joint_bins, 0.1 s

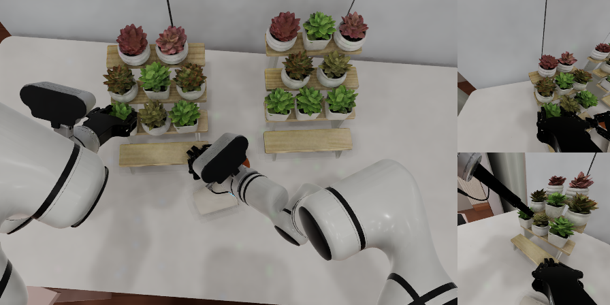R joints 92 121 -52 61 -25 -43 9, 432 55 56, 55 55 -63, 71 -70 0, 7. L joints -103 -106 78 -95 24 59 -44, 480 195 150, 68 -20 -71, -28 -96 0, 43. Camera 150 -3 850, 34 -2 -94, -1 -100 2

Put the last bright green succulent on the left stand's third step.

128 128 128 128 128 128 128 29 128 128 128 128 128 128 128 227
